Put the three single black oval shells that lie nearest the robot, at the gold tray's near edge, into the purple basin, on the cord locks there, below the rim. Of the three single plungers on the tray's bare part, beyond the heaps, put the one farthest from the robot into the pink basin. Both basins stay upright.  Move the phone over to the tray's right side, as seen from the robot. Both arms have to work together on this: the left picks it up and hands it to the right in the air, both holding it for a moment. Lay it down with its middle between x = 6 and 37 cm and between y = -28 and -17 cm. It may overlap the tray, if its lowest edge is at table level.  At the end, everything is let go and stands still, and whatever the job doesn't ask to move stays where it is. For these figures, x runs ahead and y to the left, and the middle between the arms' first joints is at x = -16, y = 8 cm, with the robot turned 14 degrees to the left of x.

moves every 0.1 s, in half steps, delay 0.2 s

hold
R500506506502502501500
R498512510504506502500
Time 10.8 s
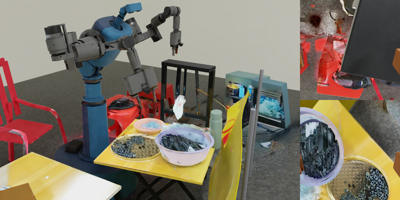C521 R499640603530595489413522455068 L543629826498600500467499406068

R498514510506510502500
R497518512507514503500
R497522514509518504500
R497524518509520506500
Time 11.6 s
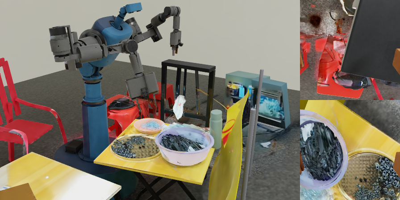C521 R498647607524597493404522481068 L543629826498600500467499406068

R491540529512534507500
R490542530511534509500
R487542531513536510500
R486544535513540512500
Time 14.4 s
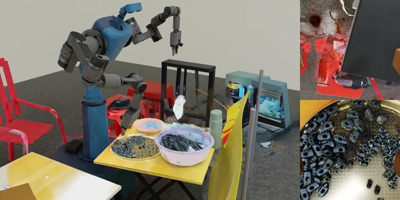C521 R466700658469592524543491590068 L543629826498600500467499406068

R486506518499510508500
R490504515500508506500
R493502508
R496500505
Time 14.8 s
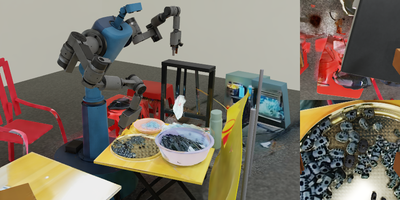C521 R463702662466590526553495585068 L543629826498600500467499406068

R498500504
R498500504
R497500503
R497500503
R498500504
R498500504
R496500505
R497500503
hold
R498500504
R498500504
R498500504
R498500504
R498498504500500500465
R497496503500500500465
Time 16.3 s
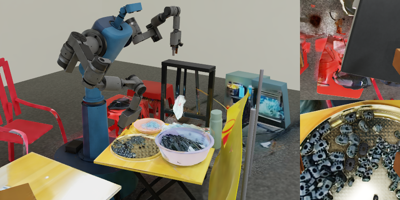C521 R463702662466590527554496584068 L543629826498600500467499406068

R497498501500500500490
hold
hold
hold
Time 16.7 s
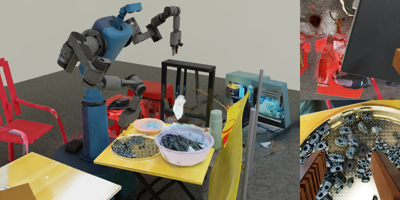C521 R462702662466590527554496584033 L543629826498600500467499406068

R499506502499498502500
R493520506500492506500
R485536511502484512500
R475548518502480516500
R467552523503478519500
R459548533506474522500
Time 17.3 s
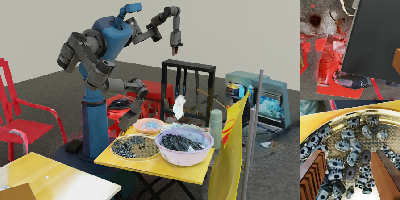C521 R460708664458588524547498588033 L543629826498600500467499406068

R456542534506476522500
R455532536507478520500
R461522532506484517500
R476510521504490510500
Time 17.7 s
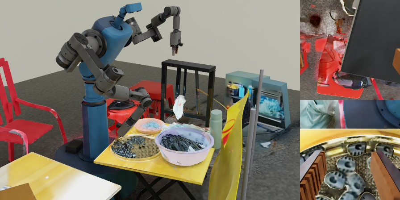C521 R452718670442579518531501595033 L543629826498600500467499406068

R490504509
R497500503
hold
hold
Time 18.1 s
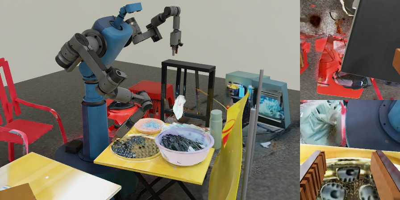C521 R448720673435575516524500597033 L543629826498600500467499406068

hold
R500506500
R500518500
R500520500
R499510502
hold
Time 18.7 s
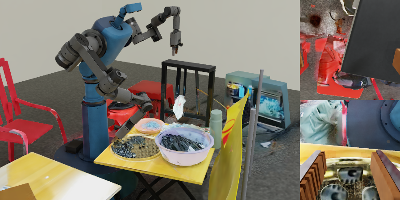C521 R447722672435574516524500597033 L543629826498600500467499406068

hold
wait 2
R500500500500500500495
R500500500500500500495
hold
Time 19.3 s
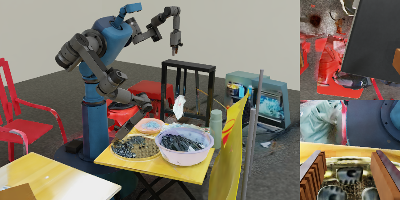C521 R447723673435574516524500597032 L543629826498600500467499406068

hold
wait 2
R503508499
R504514500
R502510501
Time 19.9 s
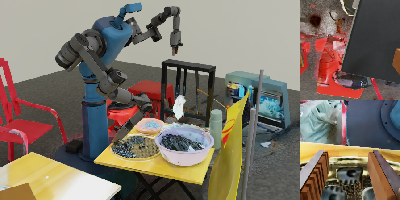C521 R447723673435574516524500597029 L543629826498600500467499406068

R500506500
R500508500
R502506501498502499495
R502506501498502499495
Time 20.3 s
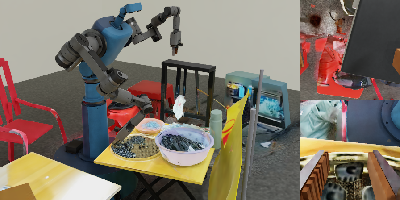C521 R447724673435574516523500597029 L543629826498600500467499406068

R502504501498502499495
R500498500500500500495
R500498500500500500495
R501500498500500500495
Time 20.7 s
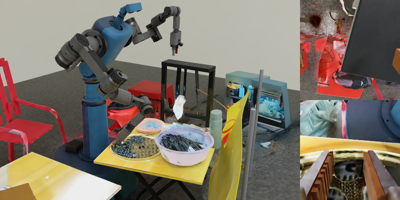C521 R448725673435574516524501597022 L543629826498600500467499406068

R501500498500500500495
R503496499500500500508
R504492500
R503482499
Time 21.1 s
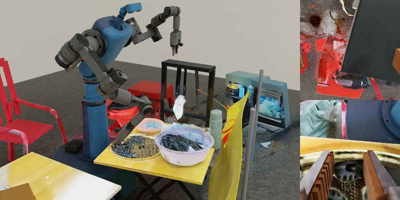C521 R448725673435574516524500597021 L543629826498600500467499406068

R501476498
R501474498
R501474498
R501486498
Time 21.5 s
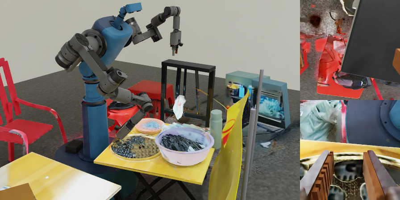C521 R448721673435574516524500597021 L543629826498600500467499406068

hold
hold
hold
R514502486499500493500
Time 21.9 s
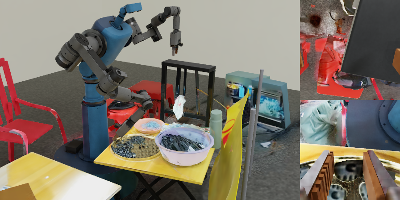C521 R448719673435575516524500597021 L543629826498600500467499406068

R555508455493494475500
R606506416485488453500
R649490390481484436500
R680460377481482425500
R690424383480478421500
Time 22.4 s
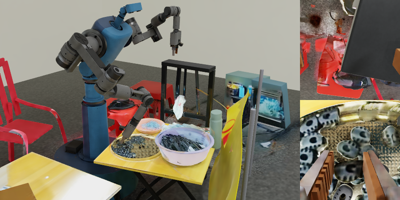C521 R464719660455589506518502598021 L543629826498600500467499406068

R677392404480476423500
R649378425482478432500
R611390450487482447500
R564426474494490467500
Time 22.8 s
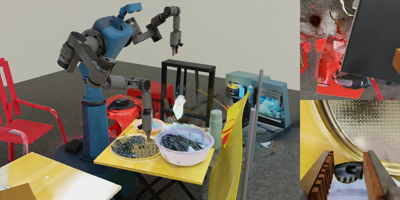C521 R502701638511599490504510599021 L543629826498600500467499406068

R522472489498496488500
R503496497
hold
hold
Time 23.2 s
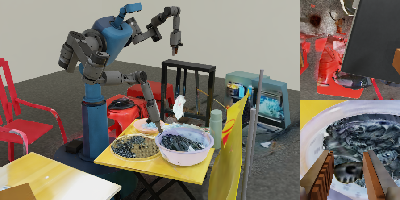C521 R514689633531594487500514599021 L543629826498600500467499406068

hold
R508508501
R524528504
R541552506
R547568511
R545572512
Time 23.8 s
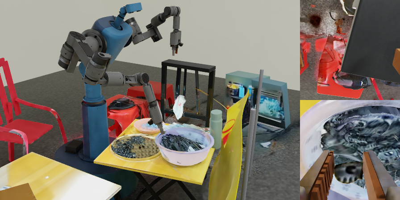C521 R518693633531594487500514599021 L543629826498600500467499406068

R534562516
R520538508
R506516507
R501504503
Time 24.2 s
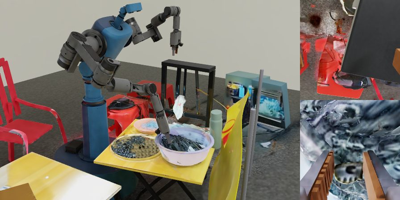C521 R526706635531594487500514599021 L543629826498600500467499406068

hold
hold
hold
R500496500500500500514
R500492500500500500512
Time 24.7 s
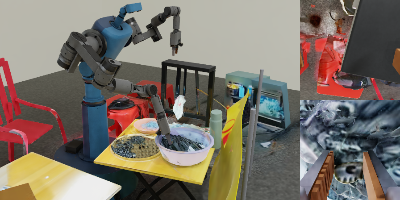C521 R527707636531594487500514599021 L543629826498600500467499406068

R500496500
hold
hold
hold
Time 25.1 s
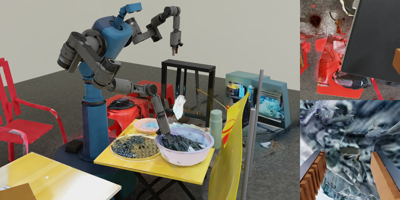C521 R527706636532594487500514599033 L543629826498600500467499406068

R494494498
R479478494
R460460488
R447448487
R444446484
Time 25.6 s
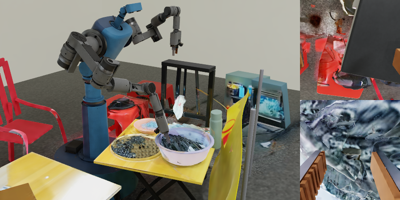C521 R524703636532594487499514599033 L543629826498600500467499406068

R448452485
R465470490
R485488494
R496498498
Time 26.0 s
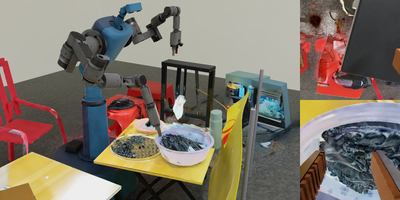C521 R513693634532594487499514599033 L543629826498600500467499406068

hold
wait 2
R499502502500502500500
R493508506502506501500
R485516511504512502500
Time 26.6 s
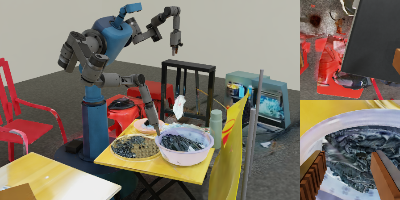C521 R512692633532594487500514599033 L543629826498600500467499406068

R476522516506516502500
R469528522507520503500
R465534527507526503500
R459538531509528506500
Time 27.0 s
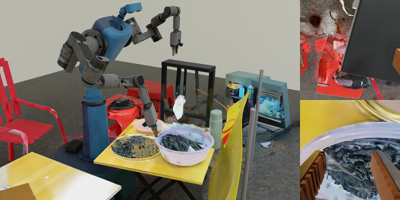C521 R508696635529595487511510599033 L543629826498600500467499406068

R453540537510532506500
R447540539511536505500
R444540542511536505500
R439542544510538506500
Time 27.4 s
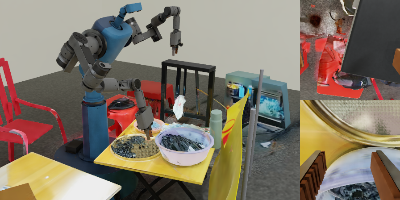C521 R499704642523597488534504594033 L543629826498600500467499406068

R435540547510542506500
R437534548509542506500
R435532549509542506500
R435530549509542506500
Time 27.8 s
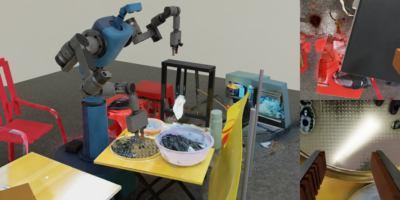C521 R486712652515598489562499578033 L543629826498600500467499406068

R437526548509542506500
R440520547507540505500
R443516544505538504500
R447514541505536504500
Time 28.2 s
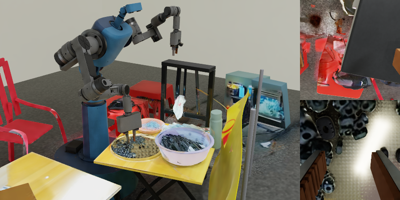C521 R472718662508599491585498553033 L543629826498600500467499406068

R453512537505534504500
R458508535505530504500
R465506529503524503500
R469504522504520502500
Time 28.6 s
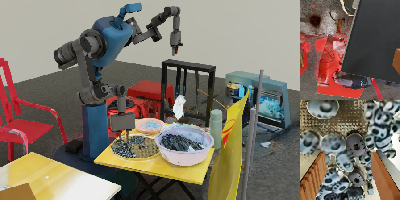C521 R462721670503600493596499528033 L543629826498600500467499406068

R479502515502514501500
R488502508501508503500
R496500505
hold
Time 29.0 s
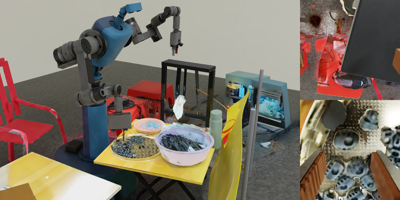C521 R456722674501600494599500515033 L543629826498600500467499406068

hold
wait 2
R500510500500500500495
R500520500498500499495
R502514501
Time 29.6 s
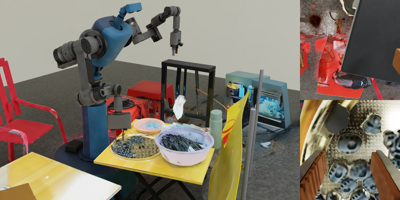C521 R456722674500600494599500514032 L543629826498600500467499406068

R500514500
R500516500
R500512500
R500508500
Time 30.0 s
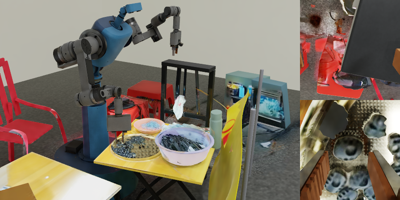C521 R456726674501600494599500514029 L543629826498600500467499406068

R500508500
R499504502502500501495
R499502502502500501495
R500500500500500500495
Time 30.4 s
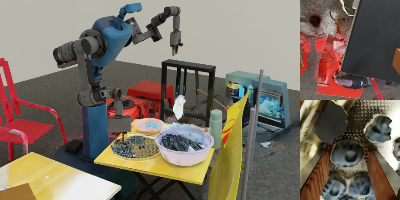C521 R456727674501600494599500514027 L543629826498600500467499406068

R500500500500498500495
R500500500500500500495
R501500498500500500495
R501500498500500500495
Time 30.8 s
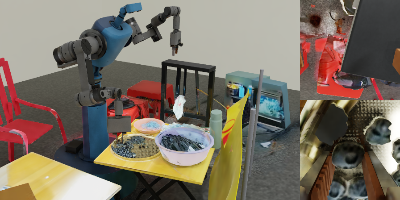C521 R456728675501600494599500514021 L543629826498600500467499406068

R500500500500500500508
R500496500
R500492500
R498484499
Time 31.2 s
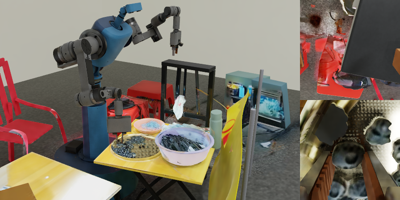C521 R456728675501600494599500514021 L543629826498600500467499406068

R500476500
R500474500
R500474500
R501486498
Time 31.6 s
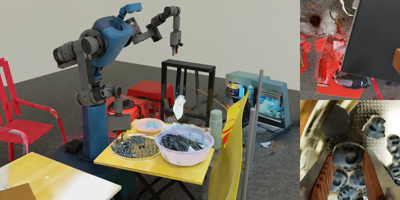C521 R456724675500600495599500514021 L543629826498600500467499406068

hold
hold
hold
R503500497498498499500
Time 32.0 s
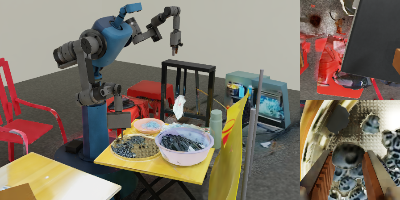C521 R456721675501600495599500514021 L543629826498600500467499406068

R514498493499492497500
R529494486497484497500
R544492477495478496500
R557488471496472494500
R568484465494466493500
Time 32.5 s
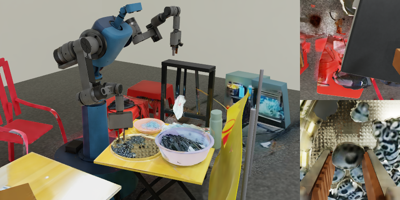C521 R460720672503600493597499523021 L543629826498600500467499406068

R576478462491464494500
R581472460490462494500
R584468459490458494500
R589462456488458493500
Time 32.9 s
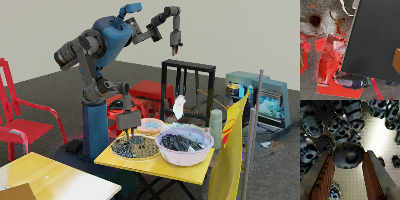C521 R475716664509599489588497548021 L543629826498600500467499406068

R586456457488460493500
R586452459488460493500
R580450462487462495500
R573450465487466495500
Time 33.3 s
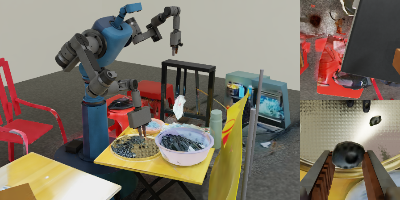C521 R493708656518597485567499574021 L543629826498600500467499406068

R564452470489470495500
R555456475491472496500
R546464478493478497500
R532472485494486498500
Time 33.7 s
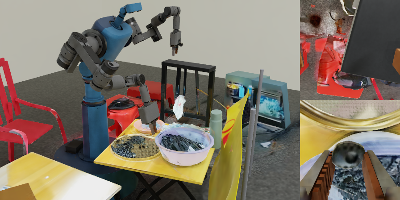C521 R508698649525595482545505589021 L543629826498600500467499406068

R518482492496492498500
R506494496
hold
hold
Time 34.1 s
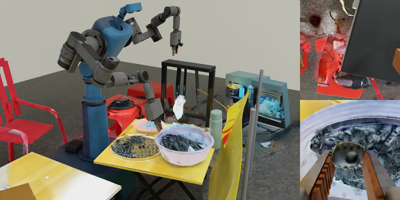C521 R514693646528594481537508593021 L543629826498600500467499406068

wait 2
R506506500
R522524498
R539544499
R547554495
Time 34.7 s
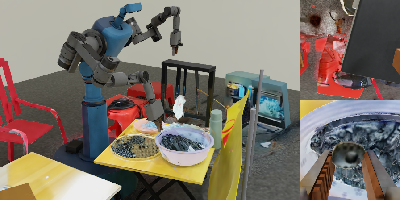C521 R515694645528594481537508593021 L543629826498600500467499406068

R545554495
R537546494
R520528498
R508512501
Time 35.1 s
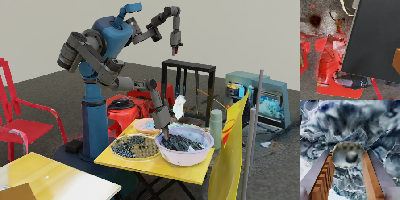C521 R525704643528594481537508593021 L543629826498600500467499406068

hold
hold
hold
hold
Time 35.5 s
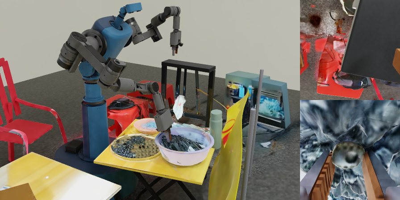C521 R527707643528594481537508593021 L543629826498600500467499406068

R500496500500500500514
R500492500500500500513
R500494500
hold
hold
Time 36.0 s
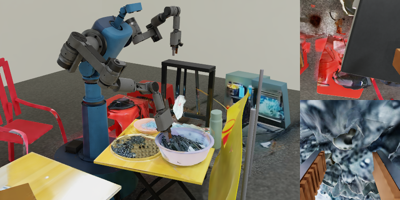C521 R527707643528594481536508593034 L543629826498600500467499406068

hold
R495496496500498500500
R488486487498490499500
R478476474497480501500
R467468465497474503500
R458460466495470502500
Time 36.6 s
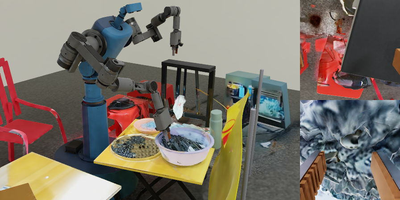C521 R525704642529594482531508595034 L543629826498600500467499406068

R453456466495470502500
R456460471495474502500
R462466476495480502500
R476478486497488501500
